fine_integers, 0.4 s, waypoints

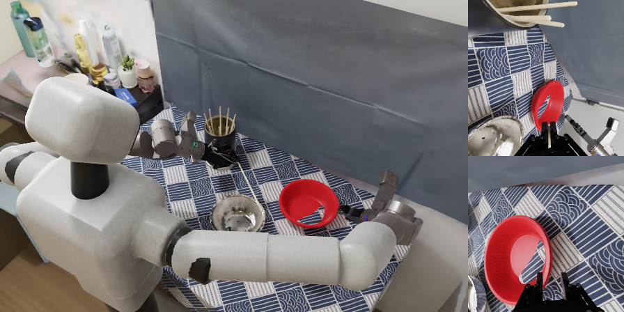R 490 -423 84, 42 51 -75, 15 -85 -50, 26. L 447 -81 179, 60 -56 -58, 39 -43 81, 3. Camera -336 -506 1154, 60 33 -73, 49 -87 0
49028,-42297,8392,-25179,-341,-6082,2589,44659,-8063,17935,20689,8368,4844,276

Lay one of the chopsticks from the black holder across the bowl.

49028,-42298,8384,-25192,-331,-6082,2682,44031,-8752,11257,20553,8969,3969,0
